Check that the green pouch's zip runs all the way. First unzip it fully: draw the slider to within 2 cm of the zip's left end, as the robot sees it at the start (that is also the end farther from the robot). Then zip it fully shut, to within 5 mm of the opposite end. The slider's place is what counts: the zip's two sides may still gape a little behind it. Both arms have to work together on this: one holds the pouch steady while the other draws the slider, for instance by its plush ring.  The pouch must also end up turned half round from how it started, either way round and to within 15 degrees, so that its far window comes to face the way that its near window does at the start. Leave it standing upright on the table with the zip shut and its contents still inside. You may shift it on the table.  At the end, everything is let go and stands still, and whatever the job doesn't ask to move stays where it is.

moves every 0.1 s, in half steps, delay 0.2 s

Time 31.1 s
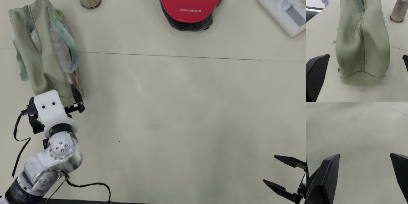C572 R563714281415526546548501588054e580678229 L444698322470541586595500533083e429691250

R504504496 L488474505510492499500
R504504496 L488474505510492499500
R502502496 L488474505510492499500
R502502496 L488474507510494499500
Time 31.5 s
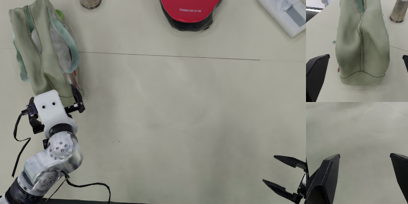C572 R562714281415526546548501588054e580678229 L444698322470541586595500533083e429691250

R502502496 L488474507510494499500
R502502496 L488474505510492499500
R502502496 L486474505510492499500
R502504496 L486476505510492499500
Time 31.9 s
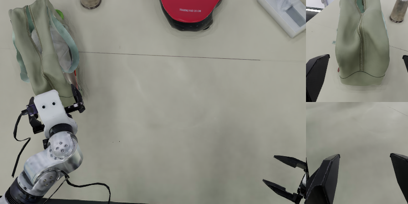C572 R562714281415526546548501588054e580678229 L444698322470541586595500532083e429691250

R502504496 L488476505510492499500
R502504496 L486476505510492499500
R502502496 L486474505510492499500
R502502496 L486476505510492499500
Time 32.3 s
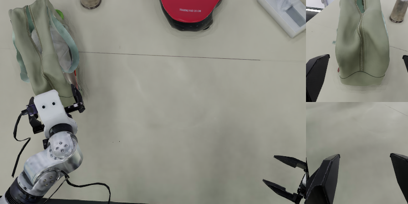C572 R562714281415526546548501588054e580678229 L444698322470541586595500532083e429691250

R500502496 L486476505510492499500
R502502496 L486476505510492499500
R502504496 L486474505510492499500
done
